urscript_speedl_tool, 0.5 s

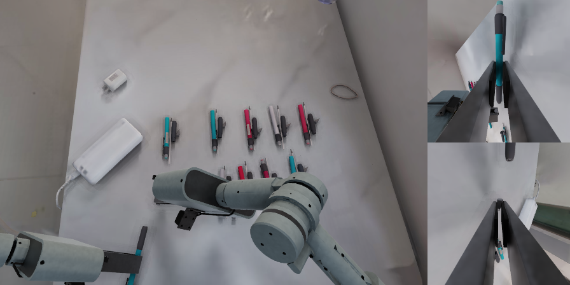R -93 544 89, -67 74 11, -73 -68 13, 4. L -141 540 -33, 69 71 -13, -70 71 12, 9. Camera 580, 2 94 35, 100 -2 0

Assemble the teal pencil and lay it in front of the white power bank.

speedl(in_tool([0.008, 0.023, 0.026, -0.05, -0.01, -0.01]), a=5) # right
rq_move(255) # right
speedl(in_tool([0.000, 0.000, 0.000, 0.00, 0.00, 0.00]), a=5) # left
rq_move(255) # left
